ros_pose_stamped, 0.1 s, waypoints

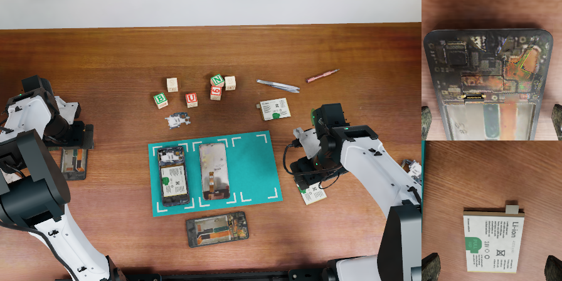R 256 -231 57, 0 0 -100, 33 -94 0, 80. L 367 393 13, -1 0 -100, 3 -100 0, 91. Camera 37 46 907, 35 -3 -94, -3 -100 1
right_pose: {position: {x: 0.2557, y: -0.2305, z: 0.0565}, orientation: {x: -0.986, y: -0.168, z: 0.000, w: 0.001}}
right_gripper: {position: 0.0796}
left_pose: {position: {x: 0.3668, y: 0.3932, z: 0.0133}, orientation: {x: 1.000, y: 0.015, z: -0.003, w: 0.002}}
left_gripper: {position: 0.0909}

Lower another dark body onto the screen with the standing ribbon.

right_pose: {position: {x: 0.2555, y: -0.2309, z: 0.0564}, orientation: {x: -0.986, y: -0.169, z: 0.000, w: -0.004}}
right_gripper: {position: 0.0804}
left_pose: {position: {x: 0.3666, y: 0.3931, z: 0.0133}, orientation: {x: 1.000, y: 0.016, z: -0.001, w: 0.004}}
left_gripper: {position: 0.0629}
